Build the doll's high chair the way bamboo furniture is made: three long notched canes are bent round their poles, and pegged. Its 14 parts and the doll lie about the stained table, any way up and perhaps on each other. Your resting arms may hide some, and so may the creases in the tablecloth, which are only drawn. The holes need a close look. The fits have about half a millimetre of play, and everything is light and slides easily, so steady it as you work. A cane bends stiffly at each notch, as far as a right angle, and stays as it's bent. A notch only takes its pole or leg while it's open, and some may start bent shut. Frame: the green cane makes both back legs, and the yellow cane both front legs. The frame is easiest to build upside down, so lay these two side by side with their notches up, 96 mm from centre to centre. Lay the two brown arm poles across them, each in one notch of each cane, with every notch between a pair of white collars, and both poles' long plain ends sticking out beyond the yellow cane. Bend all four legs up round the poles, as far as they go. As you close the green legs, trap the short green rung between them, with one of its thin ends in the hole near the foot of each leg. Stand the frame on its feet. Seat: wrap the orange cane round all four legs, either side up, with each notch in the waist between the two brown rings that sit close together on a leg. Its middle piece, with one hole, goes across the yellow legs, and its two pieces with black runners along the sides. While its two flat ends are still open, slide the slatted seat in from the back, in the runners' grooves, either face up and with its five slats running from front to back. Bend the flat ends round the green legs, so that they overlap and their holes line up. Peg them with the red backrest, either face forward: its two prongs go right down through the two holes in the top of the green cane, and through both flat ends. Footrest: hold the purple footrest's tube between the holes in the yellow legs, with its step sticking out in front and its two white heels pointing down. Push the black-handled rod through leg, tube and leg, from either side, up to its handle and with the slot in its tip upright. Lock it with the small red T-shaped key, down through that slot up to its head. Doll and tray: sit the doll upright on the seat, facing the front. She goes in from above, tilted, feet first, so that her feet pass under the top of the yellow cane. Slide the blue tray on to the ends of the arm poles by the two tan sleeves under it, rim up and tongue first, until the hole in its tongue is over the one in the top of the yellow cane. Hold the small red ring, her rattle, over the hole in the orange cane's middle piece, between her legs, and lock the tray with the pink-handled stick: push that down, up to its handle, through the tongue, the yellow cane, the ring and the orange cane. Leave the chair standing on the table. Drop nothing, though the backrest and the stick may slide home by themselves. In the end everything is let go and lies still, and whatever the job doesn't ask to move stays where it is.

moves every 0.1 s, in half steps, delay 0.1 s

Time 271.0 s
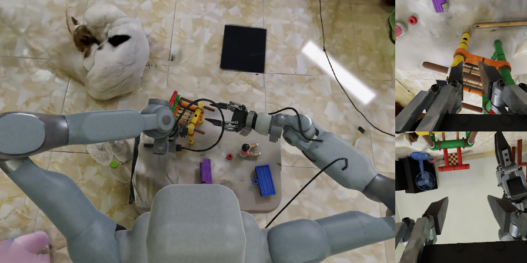C569 R508744367407517532466494406056e634704276 L488775353519596520402517513022e403650314

L546600426480490495505e534570574
L550600424480490495500
L548594424478488497500
L546588430478488495500
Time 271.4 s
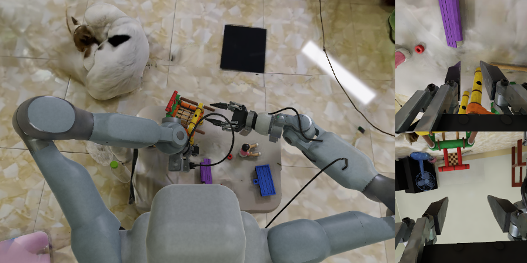C569 R508744367407517532466494406056e634704276 L497795338521598507402521502026e411662327

L532562454486492495500e516570537
L520542467490494497500e505554524
L513516487494496498500
L506504498
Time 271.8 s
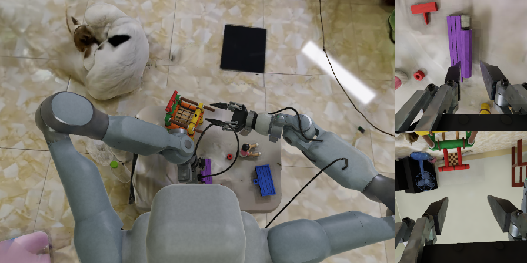C569 R508744367407517532466494406056e634704276 L501805330523597500403523496026e415672333

L504498504
L502498502
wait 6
L504512502
L508522502
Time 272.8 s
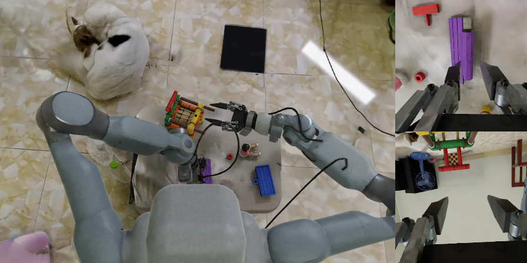C569 R508744367407517532466494406056e634704276 L502805331523597500403523495026e415673334

L508526498
L504522500
L500514500
L500512500e496522506
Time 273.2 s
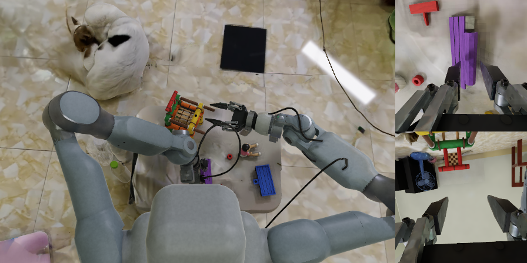C569 R508744367407517532466494406056e634704276 L503809331523597500403523495026e417676335

L502514500e496528506
L504516498
L504516500
L504512500
